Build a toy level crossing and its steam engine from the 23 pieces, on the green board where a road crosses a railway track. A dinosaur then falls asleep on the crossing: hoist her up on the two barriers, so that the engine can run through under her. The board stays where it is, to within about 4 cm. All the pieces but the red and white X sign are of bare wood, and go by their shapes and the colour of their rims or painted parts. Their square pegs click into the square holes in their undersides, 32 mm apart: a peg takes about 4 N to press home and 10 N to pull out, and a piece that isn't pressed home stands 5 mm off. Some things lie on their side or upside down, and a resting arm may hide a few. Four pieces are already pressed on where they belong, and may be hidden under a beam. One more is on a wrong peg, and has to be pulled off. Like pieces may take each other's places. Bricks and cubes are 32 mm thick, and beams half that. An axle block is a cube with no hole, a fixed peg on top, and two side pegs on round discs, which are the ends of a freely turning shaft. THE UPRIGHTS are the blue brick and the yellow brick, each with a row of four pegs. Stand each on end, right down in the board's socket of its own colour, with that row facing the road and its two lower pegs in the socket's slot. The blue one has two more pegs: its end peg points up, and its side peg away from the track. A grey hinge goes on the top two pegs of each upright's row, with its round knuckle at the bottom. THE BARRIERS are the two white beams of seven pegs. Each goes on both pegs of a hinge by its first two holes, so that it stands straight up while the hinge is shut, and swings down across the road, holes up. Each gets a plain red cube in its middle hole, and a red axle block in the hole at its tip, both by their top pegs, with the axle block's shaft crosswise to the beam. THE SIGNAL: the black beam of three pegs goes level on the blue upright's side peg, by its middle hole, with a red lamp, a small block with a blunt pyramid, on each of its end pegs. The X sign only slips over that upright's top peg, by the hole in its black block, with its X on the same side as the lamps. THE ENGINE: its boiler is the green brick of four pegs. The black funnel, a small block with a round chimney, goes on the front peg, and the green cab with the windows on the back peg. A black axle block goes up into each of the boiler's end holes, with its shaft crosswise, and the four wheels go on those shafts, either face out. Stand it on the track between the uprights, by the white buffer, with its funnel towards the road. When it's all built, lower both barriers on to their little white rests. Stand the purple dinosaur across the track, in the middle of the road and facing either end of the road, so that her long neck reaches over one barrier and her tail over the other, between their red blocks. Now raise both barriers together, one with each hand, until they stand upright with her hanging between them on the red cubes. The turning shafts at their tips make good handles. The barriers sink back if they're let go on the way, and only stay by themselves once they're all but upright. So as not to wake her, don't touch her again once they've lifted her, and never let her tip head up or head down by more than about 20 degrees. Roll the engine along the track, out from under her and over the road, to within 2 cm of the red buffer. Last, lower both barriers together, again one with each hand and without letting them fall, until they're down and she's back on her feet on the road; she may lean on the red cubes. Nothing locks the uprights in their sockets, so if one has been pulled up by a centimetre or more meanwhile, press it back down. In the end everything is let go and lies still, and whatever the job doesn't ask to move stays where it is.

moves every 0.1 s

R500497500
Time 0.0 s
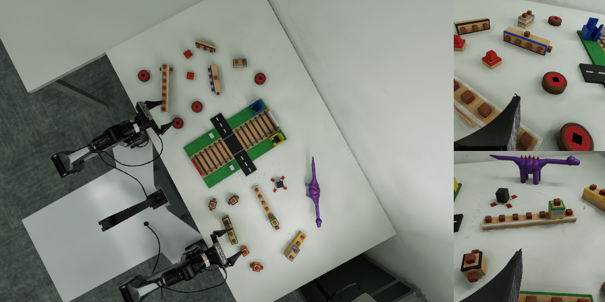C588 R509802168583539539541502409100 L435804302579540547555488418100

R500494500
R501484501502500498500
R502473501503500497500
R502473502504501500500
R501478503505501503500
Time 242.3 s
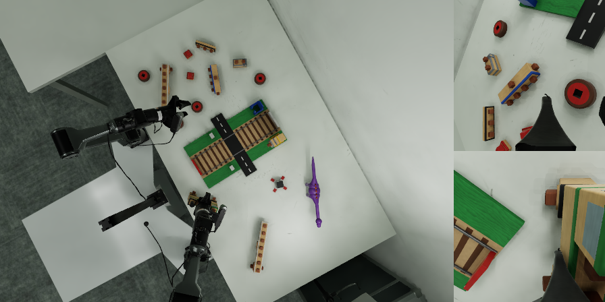C588 R473818204490597522466517408031 L457800305570564530469566432047

R498501503
R499502502498500499490
R499502500496500499490
R499503500495500498490
R499503499494500498490
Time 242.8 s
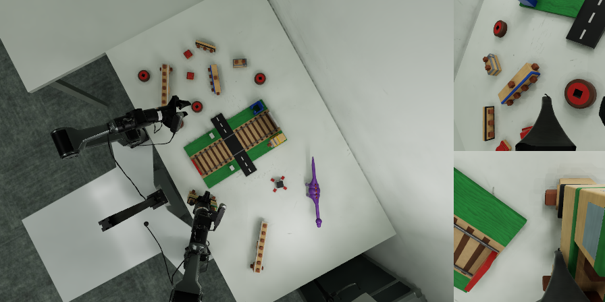C588 R472818206491598520465516408031 L457800305570564530469566432047

R499503498493500498490
R499503497493500498490
R499504497493500497490
R499504497493500497490
R500504497493500497490
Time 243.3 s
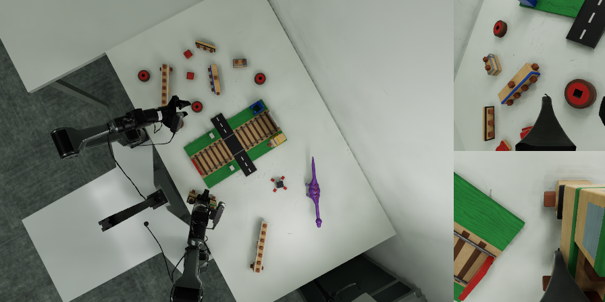C588 R472819206495599514466511407031 L457800305570564530469566432047

R500504497493500498490
R500504497492500498490
R500505497492500497490
R500506497492500497490
R500506496492500497490
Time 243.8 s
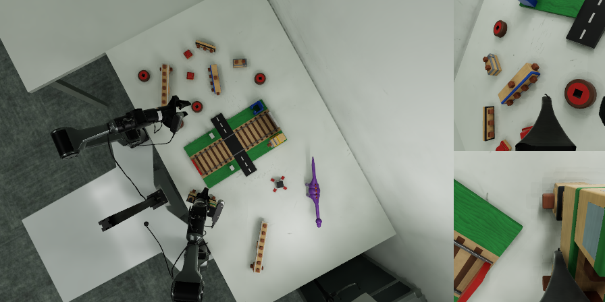C588 R472819206498600506466505406031 L457800305570564530469566432047

R500506496492500497490
R500507496492500496490
R500506496493500497490
R500505496495500498490
R500505496497500499490
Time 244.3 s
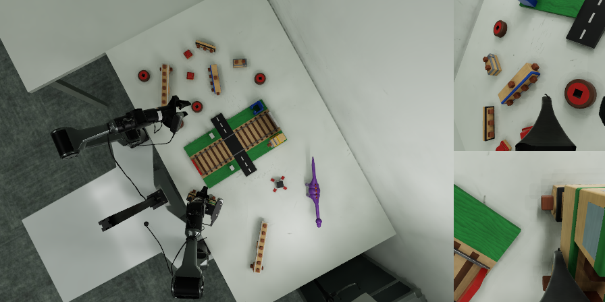C588 R472820206501600501466501406031 L457800305570564530469566432047

R500505496
R500505496
R500504496
R500504496
R500505496
R500504496
R500504496
R500504496
R500504496
R500504496
R501499497
R501493497
R501491498499500501490
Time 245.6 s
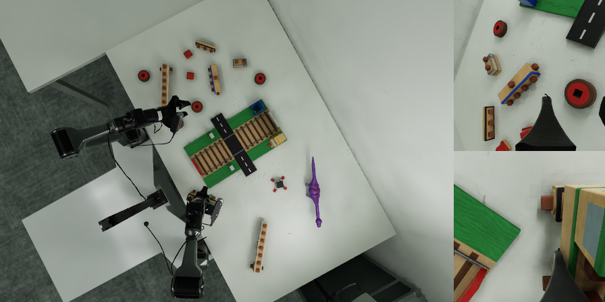C588 R472820206501600500466500406031 L457800305570564530469566432047

R500490499501500501490
R499489500504500502490
R498488500507500503490
R498488500508500504490
R498489500509500504490
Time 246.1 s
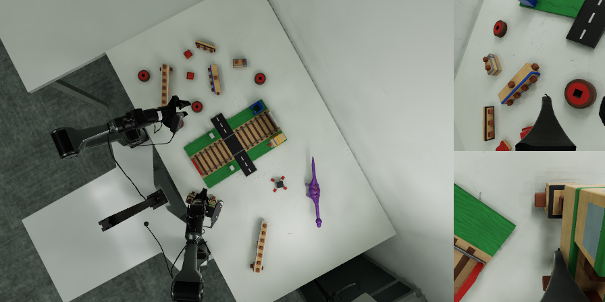C588 R471818204498600503467502406031 L457800305570564530469566432047

R498489501510500504490
R498489501511500504490
R498489501511501504490
R498489501511501503490
R499489502510500503490
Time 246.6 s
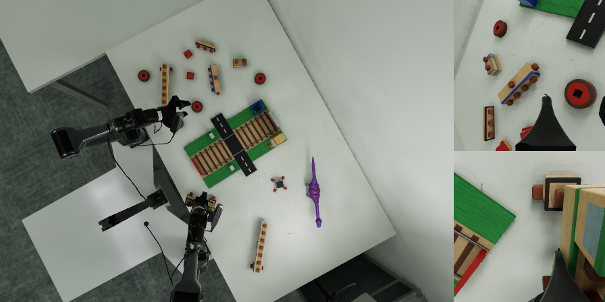C588 R470816203492599514466510406031 L457800305570564530469566432047

R499489502510500503490
R500490503508500503490
R500491503506500501490
R500493503504500500490
R501493503504501500490
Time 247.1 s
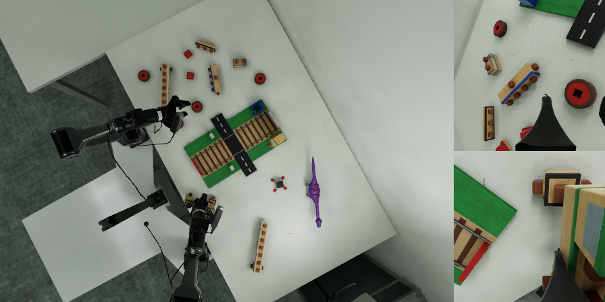C588 R470815203490598518466514407031 L457800305570564530469566432047

R501493503503501500490
R501493504503501500490
R501495503
R501496503
R501497503
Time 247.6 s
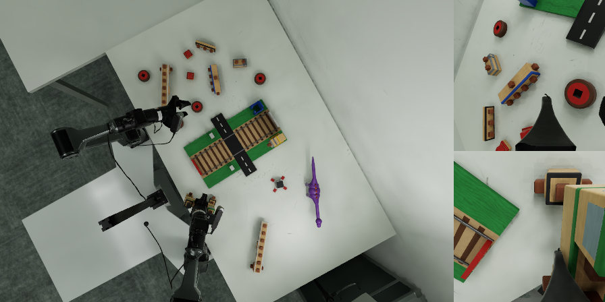C588 R470815203490597520466516407031 L457800305570564530469566432047

R500498502
R500498502
hold
hold
hold
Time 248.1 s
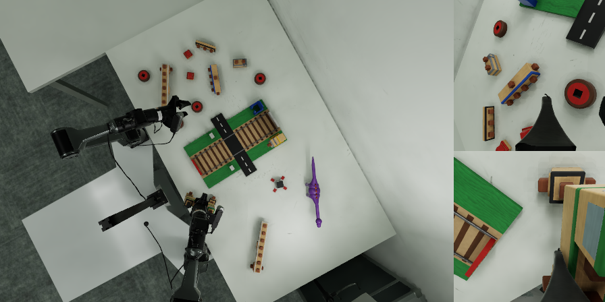C588 R470814204490597521465517408031 L457800305570564530469566432048

hold
R504503501
R508506502
R509509503
R508512503
R505510501
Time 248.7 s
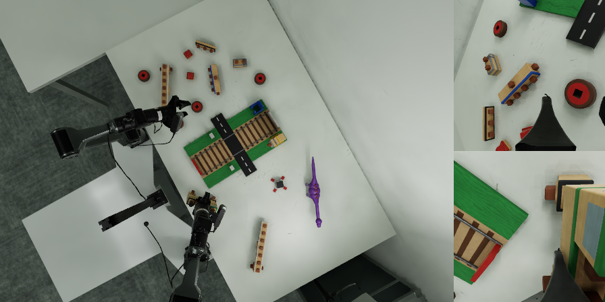C588 R473815205490597522464518408031 L457800305570564530469566432048

R502508499
R500507497
R500506497
R499508497
R498510498
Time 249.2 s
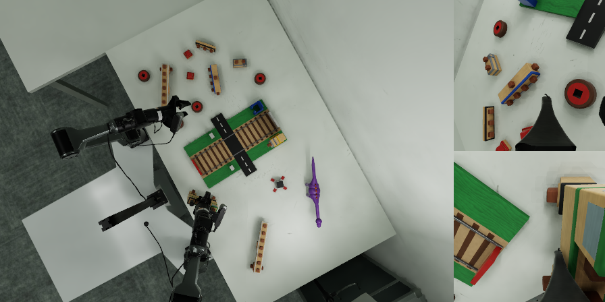C588 R473816206490597522464517408031 L457800305570564530469566432048

R498510498
R498508499
R499506499
R499505499
R498504500
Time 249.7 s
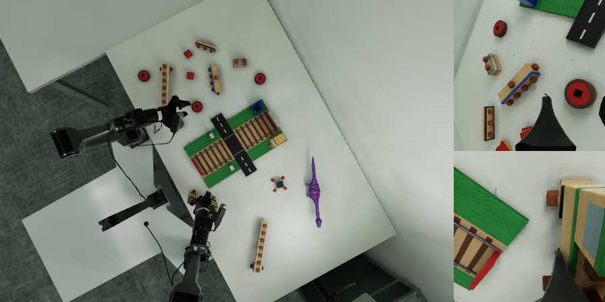C588 R473818206490597522464517408031 L457800305570564530469566432048

R498503501
R498503502
R497502503
R497502504
R497502505
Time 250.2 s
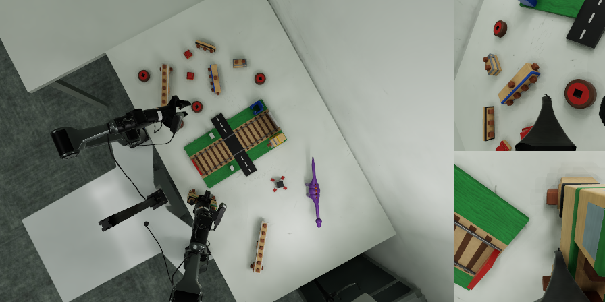C588 R472818206490597522465517408031 L457800305570564530469566432048

R498502504
R498502502
R498503500498500499490
R498503500496500498490
R499503500495500498490
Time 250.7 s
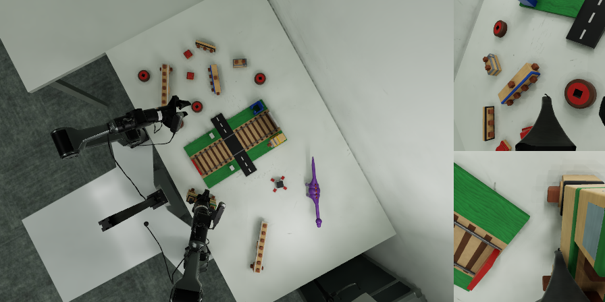C588 R471819207490597521464516408031 L457800305570564530469566432048

R500503499494500497490
R500503498494499497490
R500503497494499497490
R500503497493499497490
R501503497493499497490
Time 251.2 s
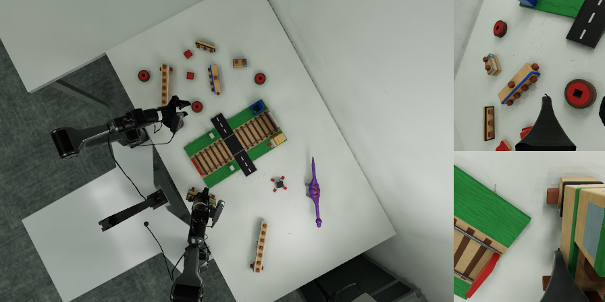C588 R471819208493599515463512408031 L457800305570564530469566432048

R501503497493499497490
R501503496493499497490
R501504496493499496490
R501504496492499496490
R501504496492499496490
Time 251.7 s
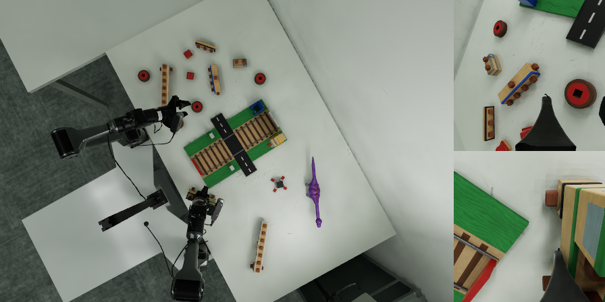C588 R471820208496600509464507407031 L457800305570564530469566432048

R501504496492499496490
R501504496492498496490
R501504496491498496490
R501503496493499497490
R501502495495499498490
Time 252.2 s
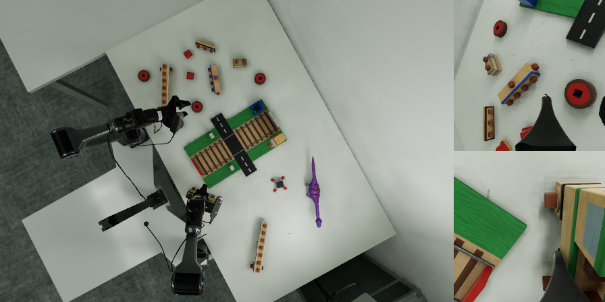C588 R471821209499600502464501407031 L457800305570564530469566432048

R501501495497499498490
R501501495497499498490
R501501495497499498490
R502501496
R501501498
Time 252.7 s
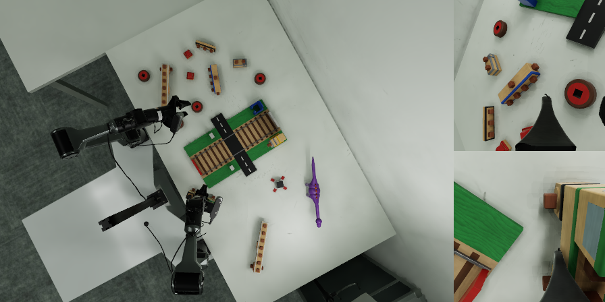C588 R471821208501600499465499406031 L457800305570564530469566432048

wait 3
R500503499
R499505499500500501490
R499508498
R498510498499501501490
R498509497
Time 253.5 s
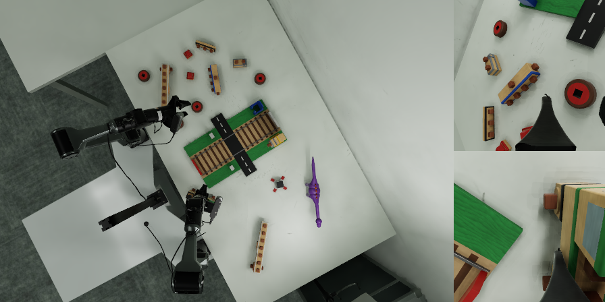C588 R471822207501600498465499406031 L457800305570564530469566432048

R498508496
R499506496
R499506496
R498506496
R498506497
R498505497
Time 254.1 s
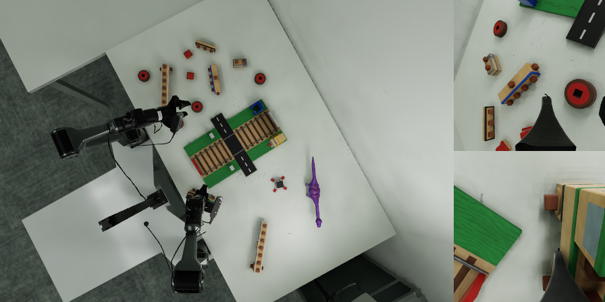C588 R471823207501600498465499406031 L457800305570564530469566432048

R499504498
R499504497
R499504497
R499504497
R499504497
R499504497
R498504497
R498504497
R499504497
R499504497
R500498498500500501490
R500492498500499500490
R499488499
R499484500
R493480503
R488478505
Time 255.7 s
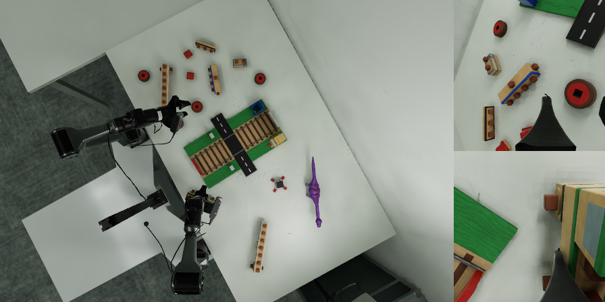C588 R470820206501600496466497406031 L457800305570564530469566432048

R489483505503500501490
R494488504503501501490
R497491503
R498491503
R498492503
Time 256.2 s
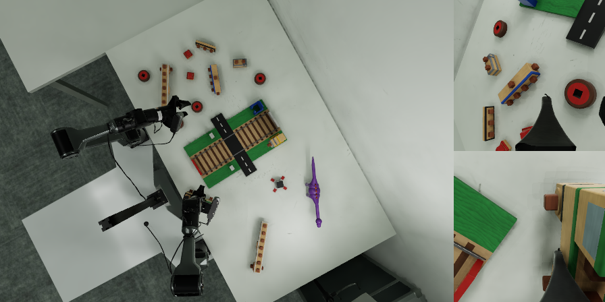C588 R469818207501600497466498406031 L457800305570564530469566432048

R498492503
R499494503
R499496503
R499498502
hold
